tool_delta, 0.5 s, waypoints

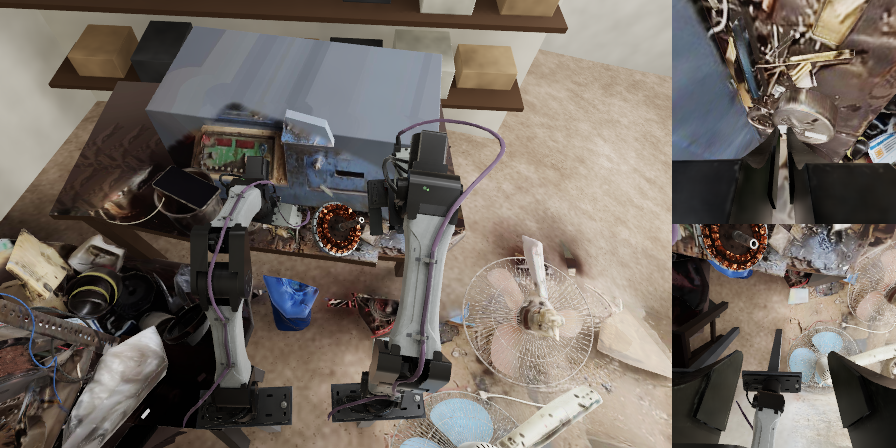R 133 669 396, -4 88 47, 100 1 7, 87. L -227 938 596, -3 95 32, -17 31 -93, 7. Camera 984, 1 86 52, 100 -1 0

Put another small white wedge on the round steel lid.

R500500500500500500501 L501505500498500500495
